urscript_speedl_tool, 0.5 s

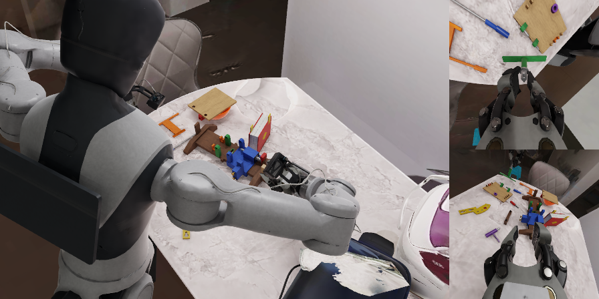R 121 1220 1087, -71 26 65, 56 -34 75, 31. L -297 1271 1305, 19 92 -33, -22 -29 -93, 12. Camera 1398, 0 72 69, 100 0 0

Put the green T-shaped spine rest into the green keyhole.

speedl(in_tool([0.095, -0.061, 0.052, 0.08, 0.42, 0.13]), a=5) # right
rq_move(187) # right
speedl(in_tool([0.082, 0.036, 0.003, -0.34, 0.35, -0.22]), a=5) # left
rq_move(255) # left
